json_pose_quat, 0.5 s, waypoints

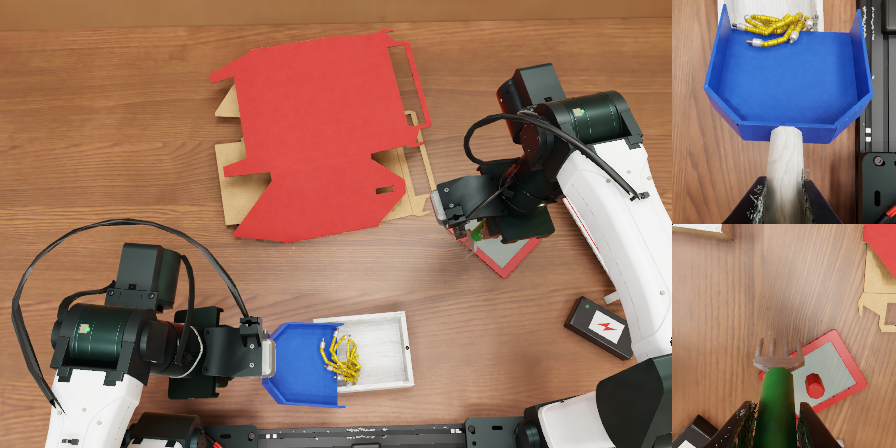R 273 -170 201, -5 16 -99, 98 18 -2, 17. L 114 157 166, -1 -48 -88, -100 2 0, 18. Camera 29 36 910, 33 -1 -94, -3 -100 0
{"right": {"position": [0.273, -0.170, 0.201], "rotation": [0.070, -0.637, -0.766, -0.046], "gripper": 0.017}, "left": {"position": [0.114, 0.157, 0.166], "rotation": [0.176, 0.679, -0.692, 0.173], "gripper": 0.018}}

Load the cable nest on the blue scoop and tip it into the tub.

{"right": {"rotation": [0.071, -0.636, -0.767, -0.049], "gripper": 0.000}, "left": {"position": [0.119, 0.129, 0.189], "rotation": [0.112, 0.716, -0.680, 0.112], "gripper": 0.000}}
